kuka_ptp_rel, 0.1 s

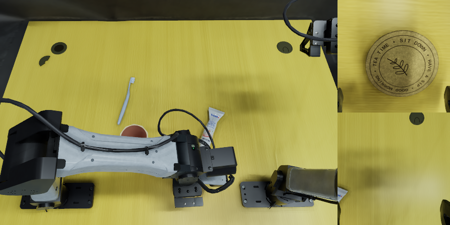R joints -13 77 99 -84 -7 -11, 277 -355 309, 49 1 -87, 0 -100 -1, 98. L joints -85 108 78 -56 1 2, 32 -53 55, -1 -8 -100, -100 -5 1, 98. Camera -80 0 720, 43 -1 -90, -1 -100 0

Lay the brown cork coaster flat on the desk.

L: PTP_REL {A1 0.06, A2 -0.01, A3 -0.02, A4 0.01, A5 0.02, A6 0.06}
